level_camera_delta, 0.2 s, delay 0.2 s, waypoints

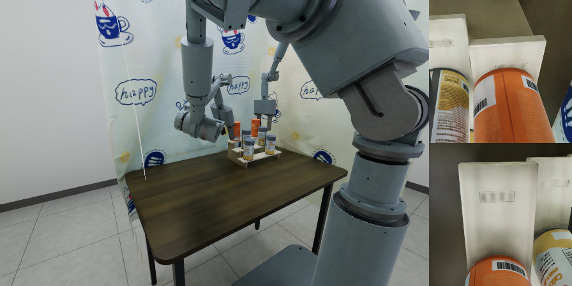R 317 264 1174, 6 100 -4, 52 -6 -85, 76. L 73 267 1008, 25 92 30, -53 -13 84, 76. Camera 430, 0 30 95, 100 0 0

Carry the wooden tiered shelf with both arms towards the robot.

R498482501500499500499 L496484496500499499501
